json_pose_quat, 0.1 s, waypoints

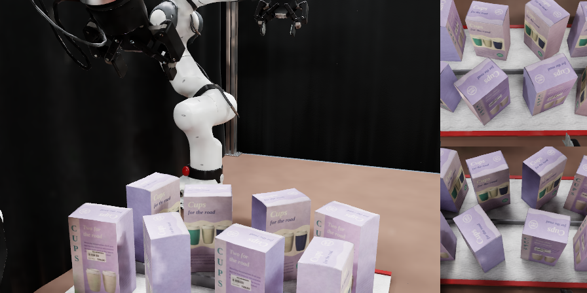R 289 -365 623, -1 59 -81, 100 1 0, 81. L 285 377 621, 0 -59 -81, -100 -1 0, 80. Camera 725 -1132 771, -36 89 -29, 93 38 0
{"right": {"position": [0.289, -0.365, 0.623], "rotation": [0.220, -0.668, -0.677, -0.219], "gripper": 0.081}, "left": {"position": [0.285, 0.377, 0.621], "rotation": [0.219, 0.675, -0.670, 0.219], "gripper": 0.080}}

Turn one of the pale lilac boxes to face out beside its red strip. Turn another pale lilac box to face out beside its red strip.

{"right": {"position": [0.279, -0.336, 0.584], "rotation": [0.220, -0.665, -0.680, -0.219]}, "left": {"position": [0.313, 0.343, 0.582], "rotation": [0.186, 0.650, -0.711, 0.194]}}
